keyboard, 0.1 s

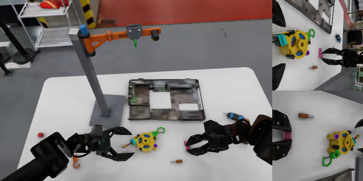R 186 826 256, -65 76 2, 3 0 100, 18. L -49 806 273, 89 43 14, 15 0 -99, 80. Camera 845, -4 82 56, 100 5 0

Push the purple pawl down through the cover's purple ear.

R> a1 x18 L> a5 r3 j1 x40
